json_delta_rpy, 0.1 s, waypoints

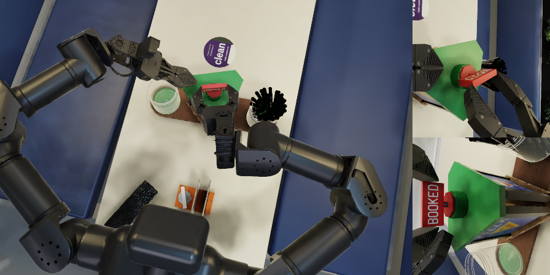R 478 -17 269, 73 22 -64, -30 95 -2, 72. L 501 61 227, 2 -83 -56, -100 -3 0, 0. Camera 166 -68 1259, 17 4 -98, 22 -98 -1

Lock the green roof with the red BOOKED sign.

{"right": {"position": {"x": -0.3, "y": 0.7, "z": 0.3}, "rotation": {"roll": 0.1, "pitch": 0.1, "yaw": 0.3}, "grip": 0.87}, "left": {"position": {"x": 0.5, "y": 0.6, "z": -2.9}, "rotation": {"roll": 0.5, "pitch": -0.2, "yaw": 0.6}}}
